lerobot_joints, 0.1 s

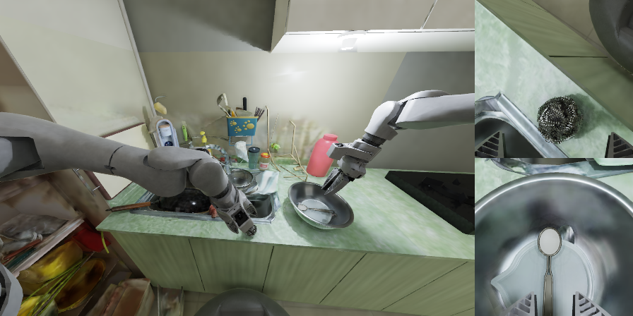R joints 99 -69 -159 -98 40 -23 68, 478 -371 144, 6 25 -97, 97 -24 -1, 29. L joints -50 55 110 -153 2 39 -54, 368 -9 85, 24 -33 -91, -47 78 -41, 83. Base. Camera 44 27 554, 87 -1 -49, -1 -100 0
{"right_j1.pos": 99.2, "right_j2.pos": -69.1, "right_j3.pos": -159.3, "right_j4.pos": -97.8, "right_j5.pos": 39.9, "right_j6.pos": -23.3, "right_j7.pos": 67.9, "right_grip.pos": 25, "left_j1.pos": -49.8, "left_j2.pos": 54.8, "left_j3.pos": 110.0, "left_j4.pos": -152.5, "left_j5.pos": 1.6, "left_j6.pos": 39.1, "left_j7.pos": -53.8, "left_grip.pos": 70, "forward.pos": 0.0, "left.pos": 0.0, "turn_left.pos": 0.0}

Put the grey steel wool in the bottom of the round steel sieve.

{"right_j1.pos": 102.1, "right_j2.pos": -68.8, "right_j3.pos": -159.3, "right_j4.pos": -95.5, "right_j5.pos": 39.4, "right_j6.pos": -22.5, "right_j7.pos": 71.8, "right_grip.pos": 25, "left_j1.pos": -49.8, "left_j2.pos": 54.8, "left_j3.pos": 110.0, "left_j4.pos": -152.5, "left_j5.pos": 1.6, "left_j6.pos": 39.1, "left_j7.pos": -53.8, "left_grip.pos": 71, "forward.pos": 0.0, "left.pos": 0.0, "turn_left.pos": 0.0}
